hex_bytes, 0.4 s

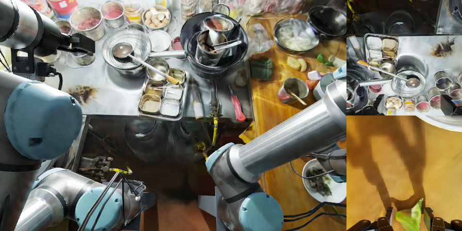R 557 908 249, 1 100 -1, -78 0 -62, 52. L -253 388 334, 1 89 46, -100 -1 5, 87. Camera 988, -1 93 38, 100 1 0

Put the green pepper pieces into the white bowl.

8127F86A97FF7FB7F387C800800800800800800014
